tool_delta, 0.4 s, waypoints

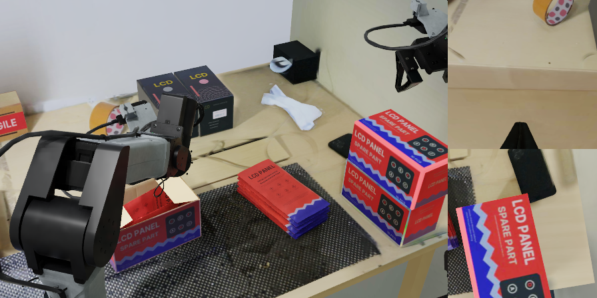R 361 470 855, -14 89 44, 95 -1 32, 98. L -168 605 799, -48 52 71, 83 2 55, 0. Camera 779, 0 59 81, 100 0 0

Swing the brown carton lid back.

R500500500 L508507560497499502500
